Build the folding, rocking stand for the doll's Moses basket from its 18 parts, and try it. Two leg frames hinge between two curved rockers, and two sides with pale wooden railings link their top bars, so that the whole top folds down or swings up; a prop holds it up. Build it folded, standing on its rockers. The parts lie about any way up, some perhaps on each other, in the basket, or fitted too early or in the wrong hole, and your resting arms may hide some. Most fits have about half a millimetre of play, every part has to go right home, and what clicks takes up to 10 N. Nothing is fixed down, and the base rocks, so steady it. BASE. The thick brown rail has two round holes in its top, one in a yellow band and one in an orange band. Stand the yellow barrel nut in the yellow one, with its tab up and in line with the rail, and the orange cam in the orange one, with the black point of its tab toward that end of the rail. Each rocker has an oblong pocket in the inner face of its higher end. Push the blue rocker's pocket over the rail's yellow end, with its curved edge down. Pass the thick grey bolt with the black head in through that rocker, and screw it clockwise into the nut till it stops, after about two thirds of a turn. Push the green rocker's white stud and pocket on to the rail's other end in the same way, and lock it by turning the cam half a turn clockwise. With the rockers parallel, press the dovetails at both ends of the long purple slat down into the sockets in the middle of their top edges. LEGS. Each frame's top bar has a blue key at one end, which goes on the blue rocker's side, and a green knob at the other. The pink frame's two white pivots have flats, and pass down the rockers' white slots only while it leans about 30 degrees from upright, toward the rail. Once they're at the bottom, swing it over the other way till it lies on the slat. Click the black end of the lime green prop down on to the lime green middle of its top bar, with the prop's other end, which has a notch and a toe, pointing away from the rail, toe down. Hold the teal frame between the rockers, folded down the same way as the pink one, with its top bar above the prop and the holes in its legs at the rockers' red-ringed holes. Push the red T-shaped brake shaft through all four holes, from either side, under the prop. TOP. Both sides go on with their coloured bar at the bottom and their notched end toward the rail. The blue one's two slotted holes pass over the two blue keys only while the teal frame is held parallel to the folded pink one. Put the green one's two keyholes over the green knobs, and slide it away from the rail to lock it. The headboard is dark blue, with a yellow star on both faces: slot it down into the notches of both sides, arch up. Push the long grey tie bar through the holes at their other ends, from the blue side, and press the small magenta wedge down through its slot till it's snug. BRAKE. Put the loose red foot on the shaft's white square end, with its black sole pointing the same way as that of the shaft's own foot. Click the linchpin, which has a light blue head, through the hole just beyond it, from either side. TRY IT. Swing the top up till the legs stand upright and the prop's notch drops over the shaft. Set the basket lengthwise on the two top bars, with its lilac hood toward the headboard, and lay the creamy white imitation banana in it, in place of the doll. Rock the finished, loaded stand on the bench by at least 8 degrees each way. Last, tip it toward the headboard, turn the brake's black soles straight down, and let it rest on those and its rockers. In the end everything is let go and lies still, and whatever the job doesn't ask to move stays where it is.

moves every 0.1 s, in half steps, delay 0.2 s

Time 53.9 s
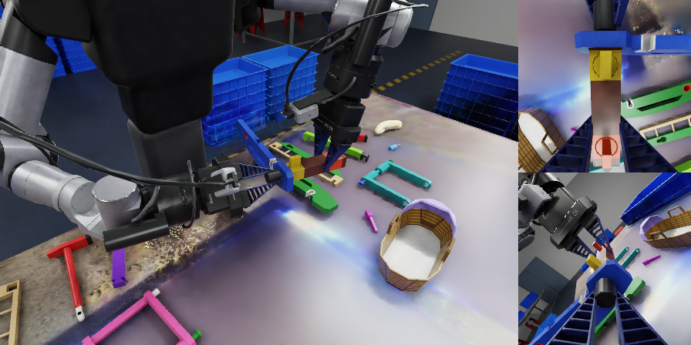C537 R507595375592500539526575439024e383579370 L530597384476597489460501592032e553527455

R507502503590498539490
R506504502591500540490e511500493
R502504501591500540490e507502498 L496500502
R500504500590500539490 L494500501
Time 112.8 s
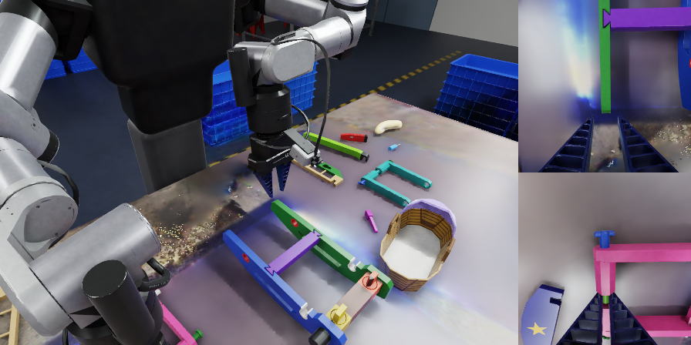C537 R459635299500600499426501567010e412548340 L508615382514598484426500433032e544536439

R500478500 L521492522
R501456498 L543484545
R504464495 L564476567
R507484495 L573472579
R503496500 L579470584
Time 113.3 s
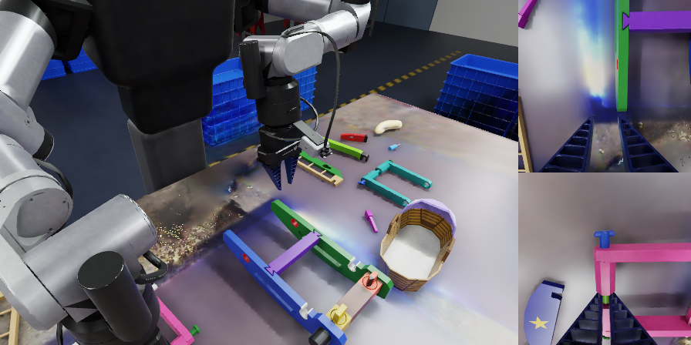C537 R459630299499600499426500567010e411547339 L516612390514598484426500433032e549533449

R501496498 L576470584e526474621
R503496500 L560478566e514484598
R503496500 L544484551
R503496500 L521492525
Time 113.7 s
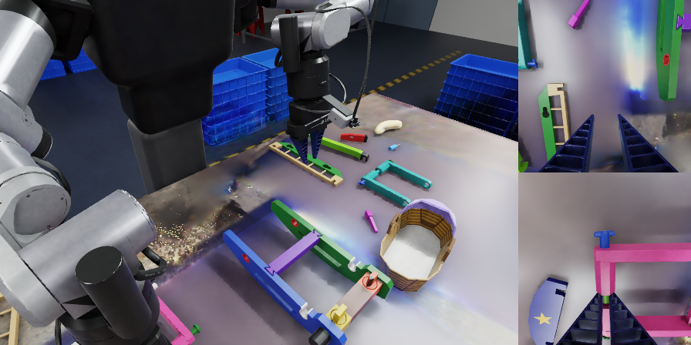C537 R459630299499600499426500567010e411546339 L530606404515598484426500433032e555527467

L507498508
hold
hold
hold
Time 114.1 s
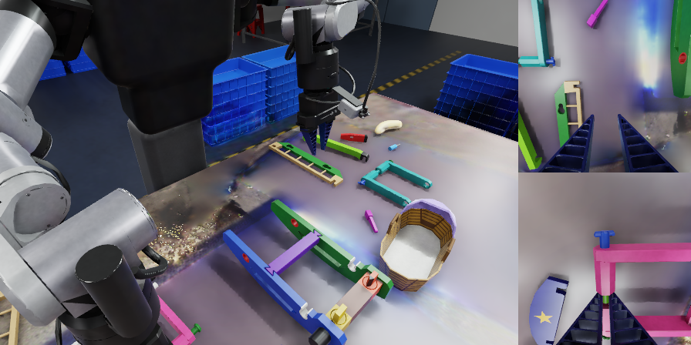C537 R459630299500600499426500567010e409546339 L534604409514598484426500433032e555525475

R522476505494500495491
R544452509489502488491
R577436519481500479491
R596434524476500476491
R614434530473498473491
R614438527473500473491
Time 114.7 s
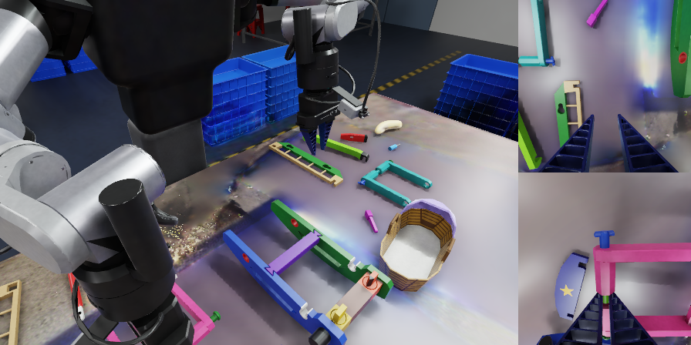C537 R470620301509599489429515569010e406545338 L534605409514598484426500433032e555525475

R616442531473498473491
R619444534473498473491e534526512
R621448535473500470491e545532518
R621450535475502470491
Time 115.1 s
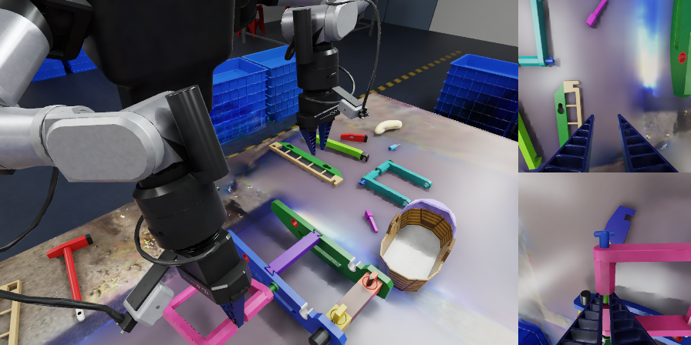C537 R493607306527591469435541564010e408546339 L534605409514598484426500433032e555525475

R619454534474500472491
R623456535471500472491
R622464536471500472491
R624472538471500472491e577540554
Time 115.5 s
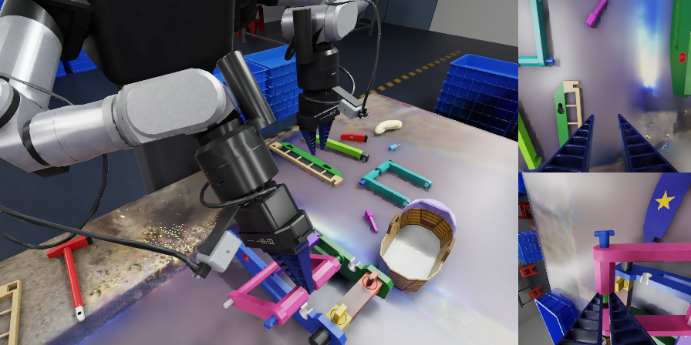C537 R518596311545575451448566554010e419551343 L534605409514598484426500433032e555525475

R596492528478500480491e561540554
R566512523487502484491
R529514503492502494491
R509512508
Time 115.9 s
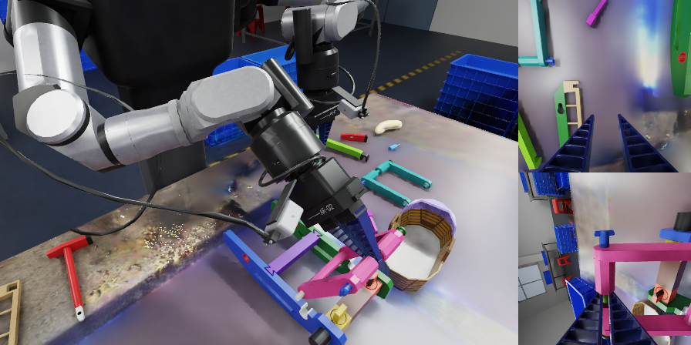C537 R542590317557554437464584540010e432557352 L534605409514598484426500433032e555525475

R498504499
hold
hold
hold
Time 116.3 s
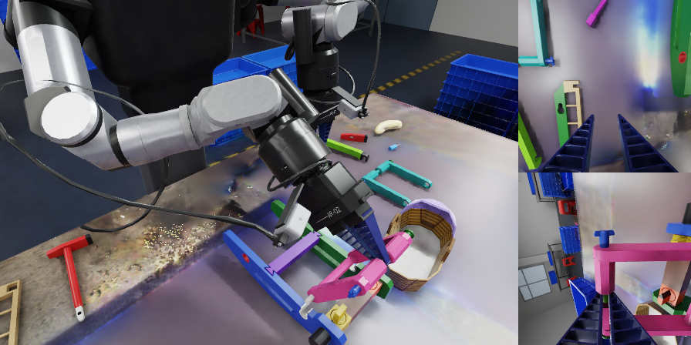C537 R543591318557553437464585539010e434558354 L534605409514598484426500433032e555525475

hold
R502510501
R502518501
R499520502
R499512502
R500506500
hold
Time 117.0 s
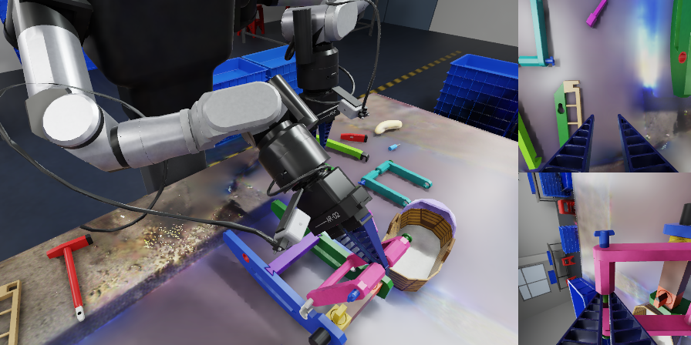C537 R543594318557553437464585539010e433559355 L534605409514598484426500433032e555525475

hold
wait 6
R502504501
R502506501
R499508502
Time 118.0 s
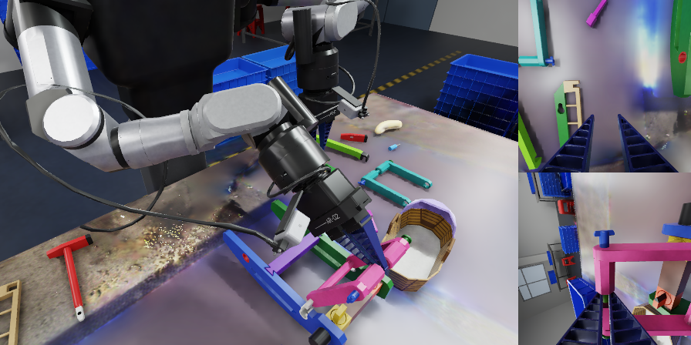C537 R543595318557553437464585539010e433560355 L534605409514598484426500433032e555525475

R498506499
R500506500
R500506500
R499508502
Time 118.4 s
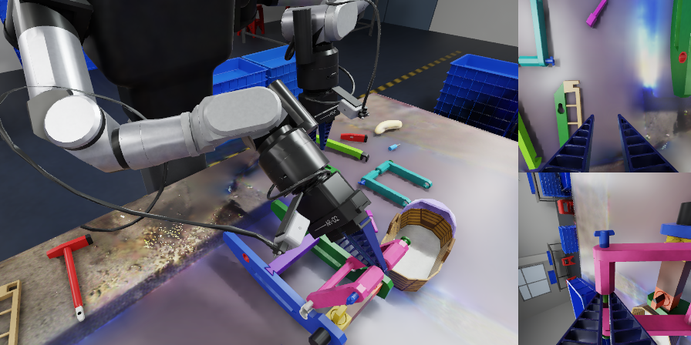C537 R543596318557553437464585539010e433560355 L534605409514598484426500433032e555525475

R499508502
R500508500
R500508500
R500510500
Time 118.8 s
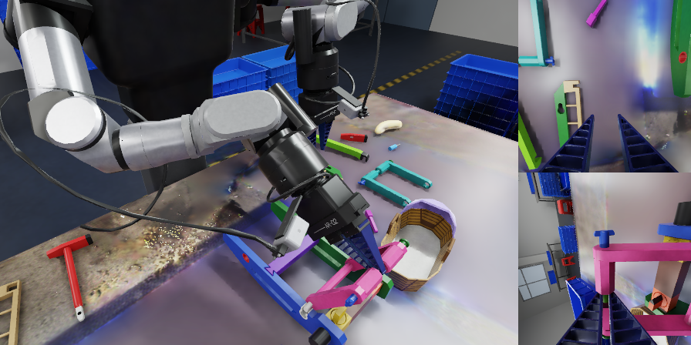C537 R543597318557553437464585539010e433561356 L534605409514598484426500433032e555525475

R499512502
R500512500
R500512500
R500510500
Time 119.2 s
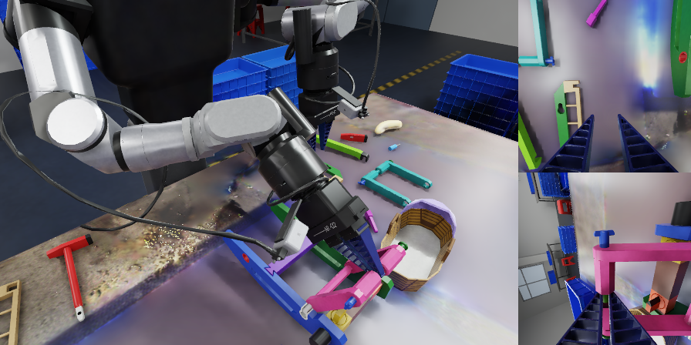C537 R543599318557553437464585539010e433561356 L534605409514598484426500433032e555525475

R499508502
R499506502e499494494
R500506500e499492494
hold
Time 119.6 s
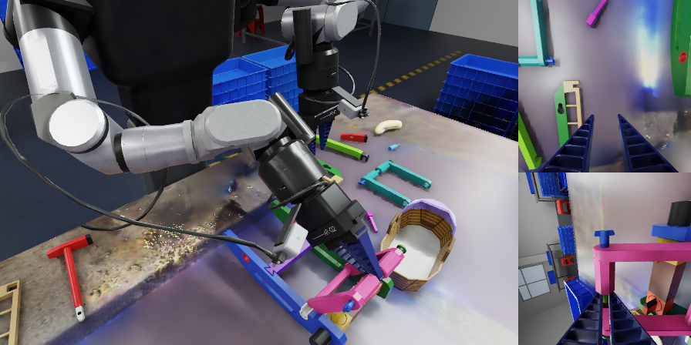C537 R542601318557553437464585539010e433562356 L534605409514598484426500433032e555525475

hold
hold
hold
R488492511505500504508
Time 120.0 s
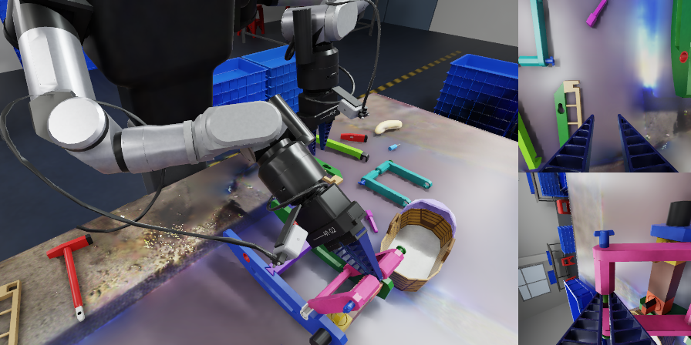C537 R543602318557553437464585539010e433561356 L534605409514598484426500433032e555525475

R478484524509500508500
R475478531511500509500
R475480531511500509500
R475482531511500509500
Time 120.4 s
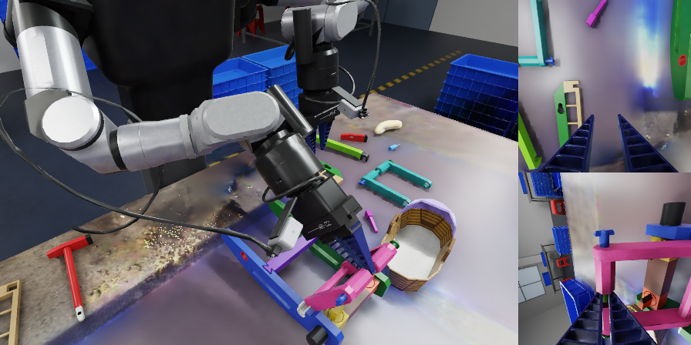C537 R540600321555558440461581543010e432560354 L534605409514598484426500433032e555525475

R475484531511500509500
R472490532511500509500
R472492532511500509500
R472496532511500509500
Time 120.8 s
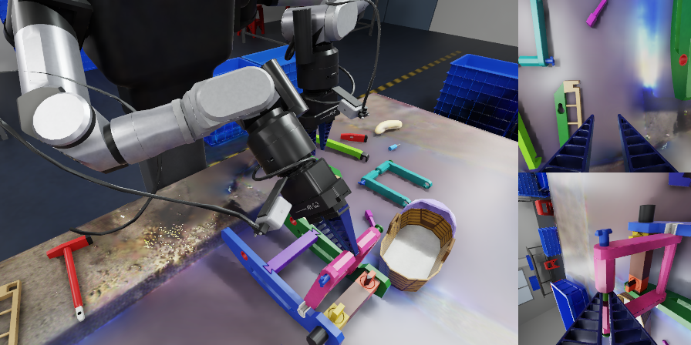C537 R534598327550566444455575549010e431558353 L534605409514598484426500433032e555525475

R472498532511498509500e498508506
R472502532511498509500e498512506
R471508533512500510500
R471512533511500512500
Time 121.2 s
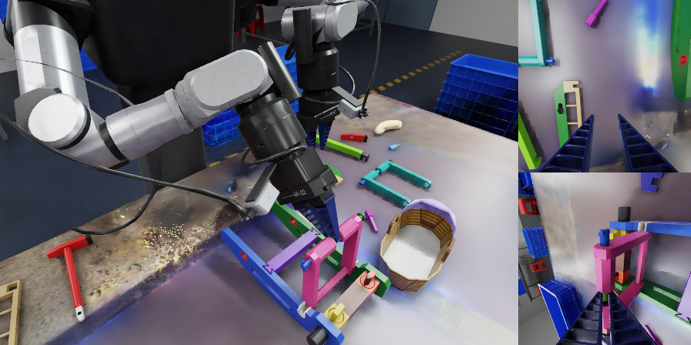C537 R528597334546574450450568554010e431559352 L534605409514598484426500433032e555525475

R473512530511500509500
R475516528511500509500
R475520528512500510500
R476522527511500509500
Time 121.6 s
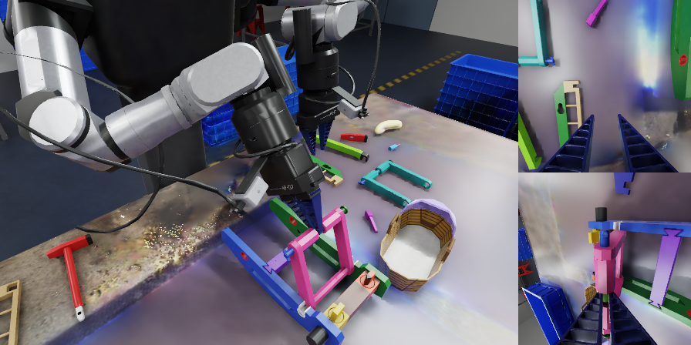C537 R521601341539581457445558560010e430560353 L534605409514598484426500433032e555525475

R476524527511500509500
R477528525512500510500
R481530523512502510500e500496497
R482532519510502510500e499494494
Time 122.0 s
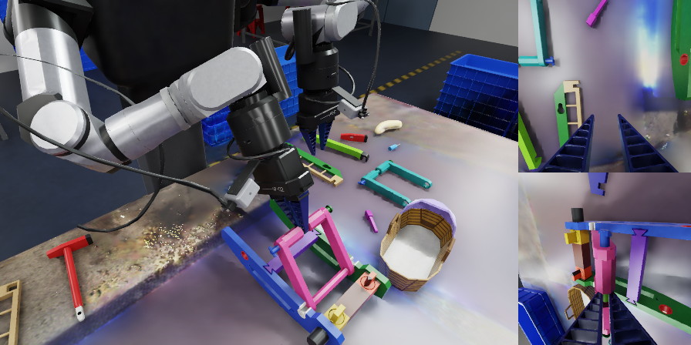C537 R517605346534587463441550564010e430561354 L534605409514598484426500433032e555525475

R482534516510500510500
R486528512507500508500
R492522507506500505500
R493520505506500505500
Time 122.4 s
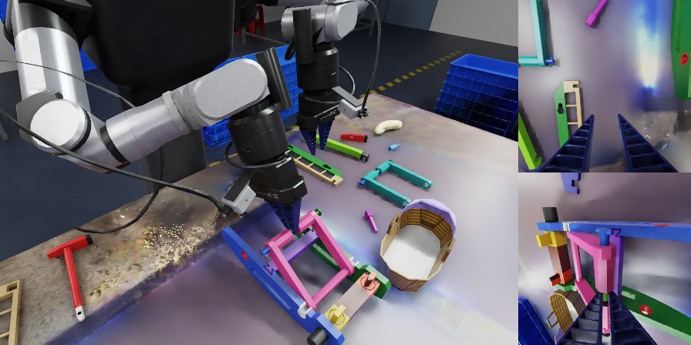C537 R513612350527592471438540568010e430561353 L534605409514598484426500433032e555525475

R493520505506500505500e501490493
R497512503e501488493
hold
hold
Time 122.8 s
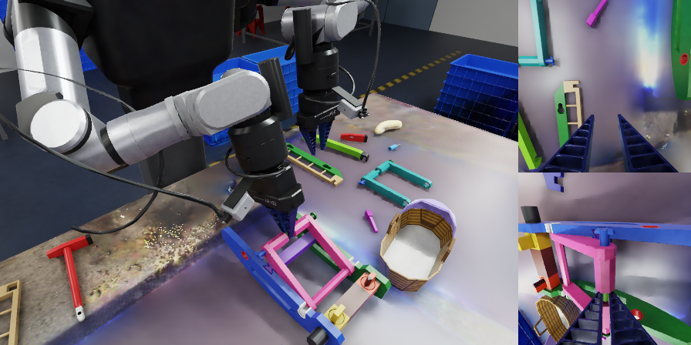C537 R512616352524594474436535569010e430561353 L534605409514598484426500433032e555525475

hold
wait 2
R500498497500502500519
R500498497500502500519
R500500500500500500512
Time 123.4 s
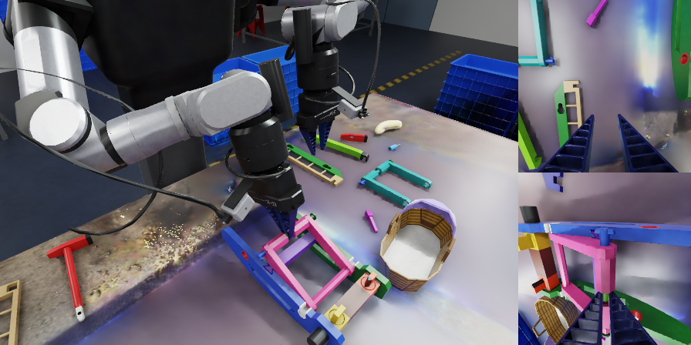C537 R512616352524594474437535569013e430560353 L534605409514598484426500433032e555525475

hold
hold
hold
hold
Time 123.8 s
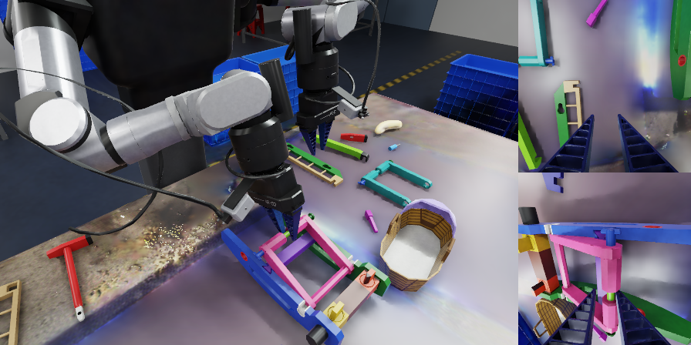C537 R512616352524594474437535569028e430560353 L534605409514598484426500433032e555525475

R495480506
R490462512
R493452515
R492454517
R495472509e498476483
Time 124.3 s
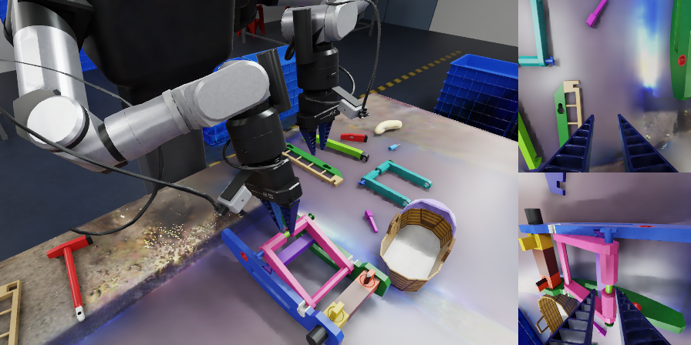C537 R510611353524594474437535569028e430559352 L534605409514598484426500433032e555525475

R500490503e497480485
hold
hold
hold
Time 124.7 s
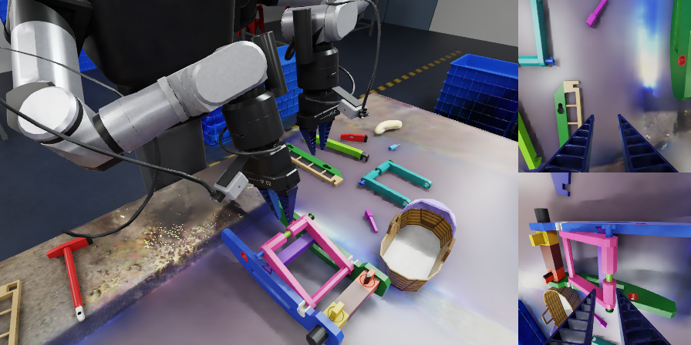C537 R510607354524594474437535569028e430555350 L534605409514598484426500433032e555525476

hold
L526512526503496503508
L551522551507492508508
L581532581510486510500
L594536591510484510500
L602538600512480510500
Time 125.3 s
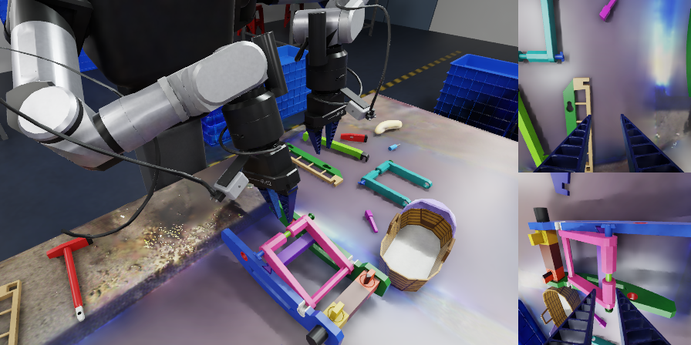C537 R510607354524594474437535569028e430555350 L540608416511599487427499431039e555523482

L601540601512480510500e485494554
L604540601512480510500e487504541
L600538599511482512500
L584528578509484508500
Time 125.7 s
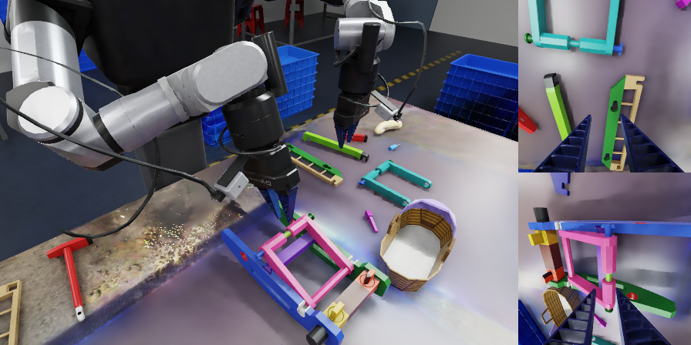C537 R510607354524594474437535569028e430555350 L562617438502600497436499423040e552519495

L566522561508486506500
L532512531505494504500
L513504513
L500500500
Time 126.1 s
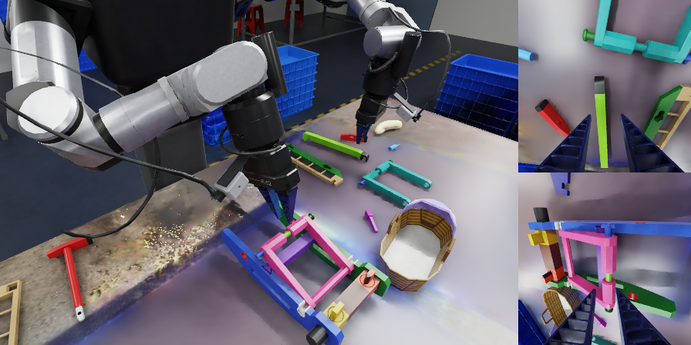C537 R510607354524594474437535569028e430555350 L574621449497600502442500419040e551521498

hold
L499534502498498499500
L499570502
L494570508
L499548504
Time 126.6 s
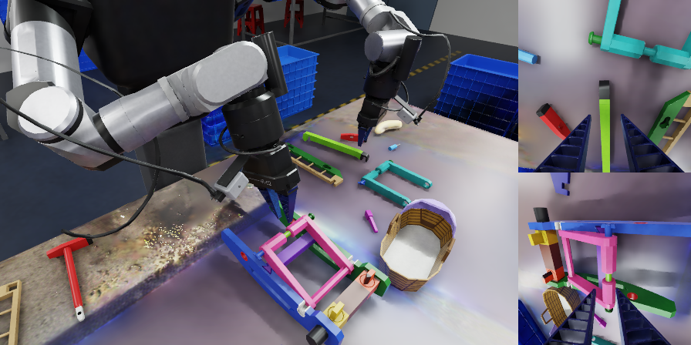C537 R510607354524594474437535569028e430555350 L575625450498600501442500418040e551523497

L503526503
L500516503
L503506503500500500460
L502504501500500500460
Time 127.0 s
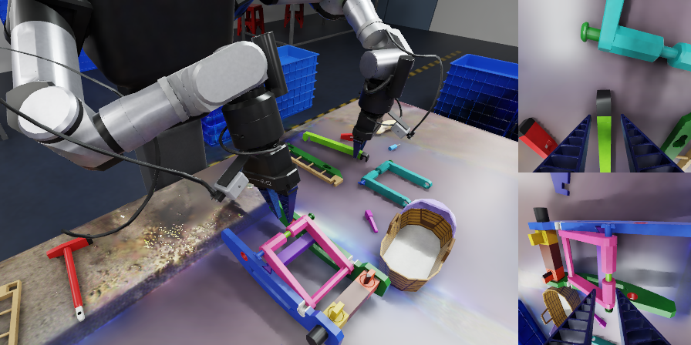C537 R510607354524594474437535569028e430555350 L574634450498600502443500418040e552528495

L502502501500500500474
L500500500500500500485
L502500501500498500485
L502500501500498500485
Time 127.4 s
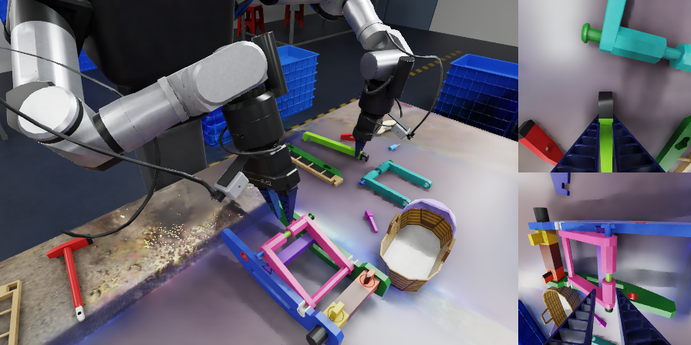C537 R510607354524594474437535569028e430555350 L574635450498600502443500418016e552528496

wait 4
R500482500 L500478500
R500464500 L500456500
R503442500 L503464497
R503434500e509444476 L501486493
R504442498e506440474 L497498497
R504456495
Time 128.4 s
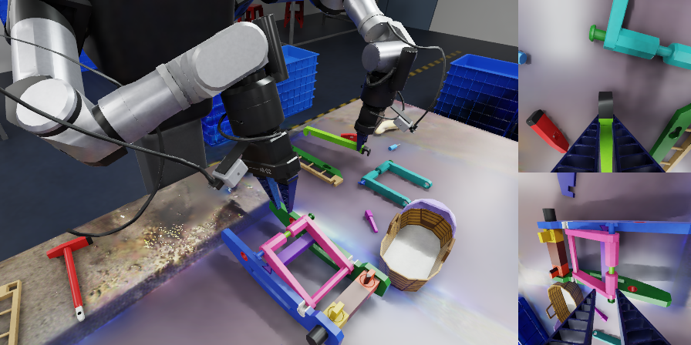C537 R509599355523594475437534569028e432551349 L575630451498600502443500417016e552525497

R496484502495482503506
R493498502491466508506
R488508503487450513500e488460480
R486510504483440515500e486452479
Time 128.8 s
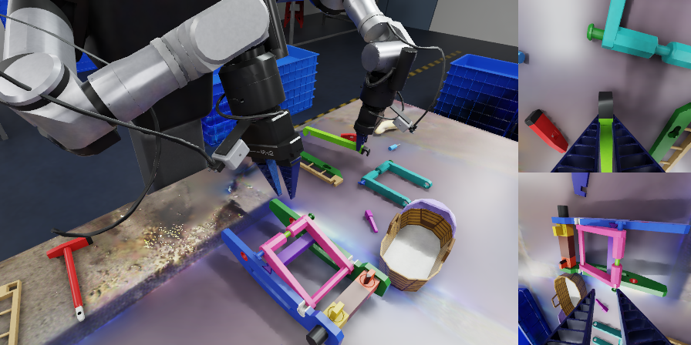C537 R509593355524594474428535560033e432542345 L574630451498600502443500418016e552525497

R483510499480440515500
R483512505482440516500
R485510503482438516500
R485510503482438516500
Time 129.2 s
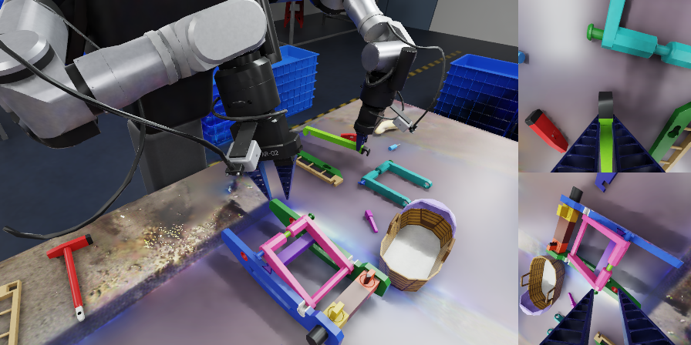C537 R506595355525593474408532524033e430537342 L574629451498600502443500418016e552525497

R485510503482440516500
R485512506481440518500e499474494
R485512506481438518500e501474496
R485510503481438518500
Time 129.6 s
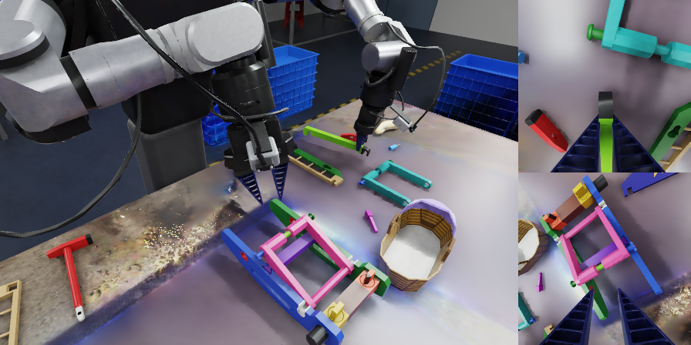C537 R503597356526593473406518471033e429533341 L574629451498600502443500418016e552525497

R485510503482440516500
R483512505482440516500
R483512505481440518500
R483510505481438518500
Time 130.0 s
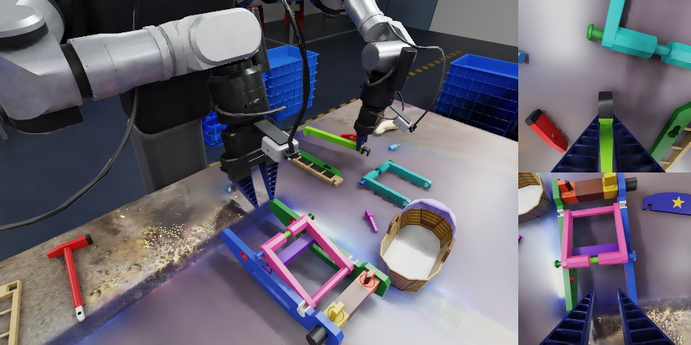C537 R500599357527592472424503435033e429530340 L574629451498600502443500418016e552525497

R485510503481438518500
R485512503481440518500
R486512504481440518500
R485510503481440518500
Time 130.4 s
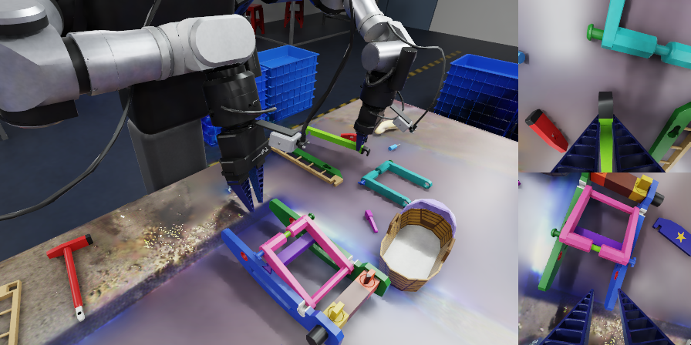C537 R496602358527592472466481408033e429527340 L574629451498600502443500418016e552525497

R483510505481440518500
R483512505481440518500
R483512505481438518500e498504499
R483512505479438519500e496506499
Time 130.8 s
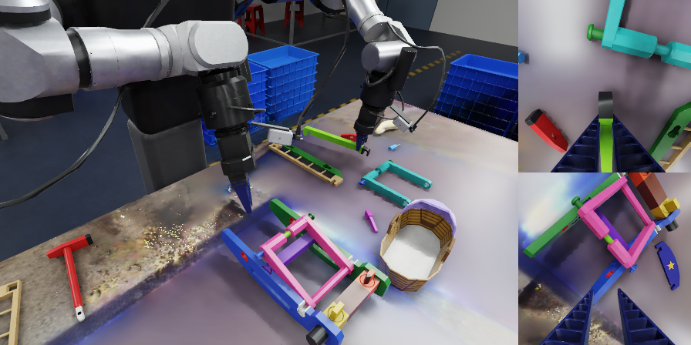C537 R494604358528592471506468405033e430525340 L574629451498600502443500418016e552525497

R482512506479440519500
R483512505479440519500
R485512506479440519500
R483512505479440519500
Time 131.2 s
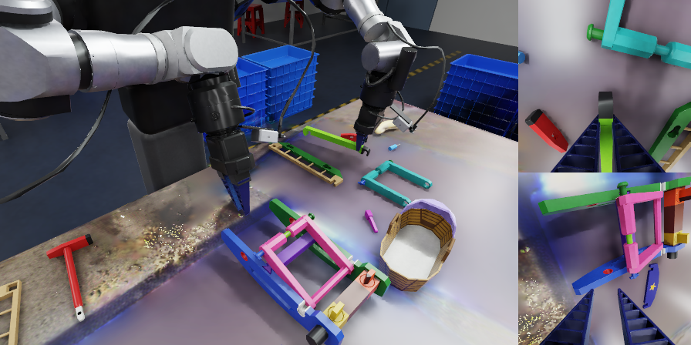C537 R490606359529591470556459428033e429524340 L574629451498600502443500418016e552525497

R483512505479440519500
R482510503479440519500e493498497
R483510505479440519500e493500497
R482512506479442519500
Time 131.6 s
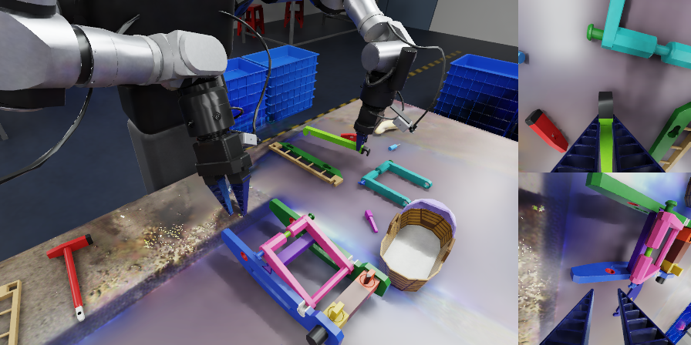C537 R487608360530590469586460467033e429521340 L574629451498600502443500418016e552525497

R482514506479440519500
R482512503479440519500
R482512503478440521500
R483510505478440521500
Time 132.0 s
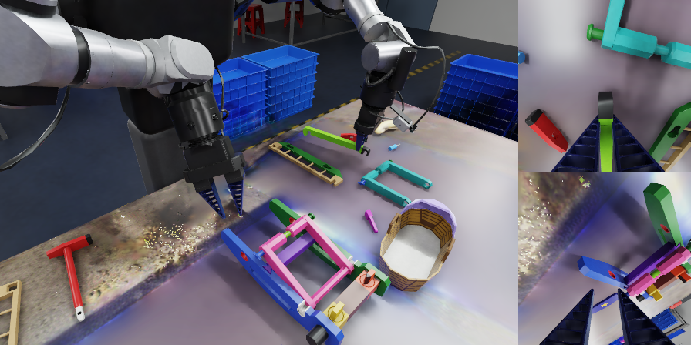C537 R484611361530590468595470507033e429520340 L574629451498600502443500418016e552525497

R483512505478440521500e487510494
R483512505478440521500e483514492
R485510506485456516500
R489506504490468512500
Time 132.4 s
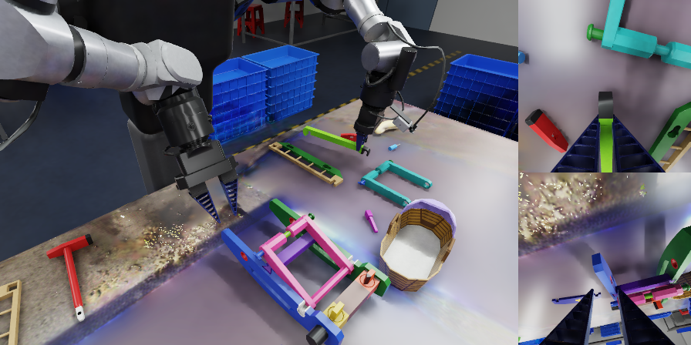C537 R481613361531589467582492556033e428518339 L574629451498600502443500418016e552525497

R494502501495482506500
R499500502
R500500503
hold
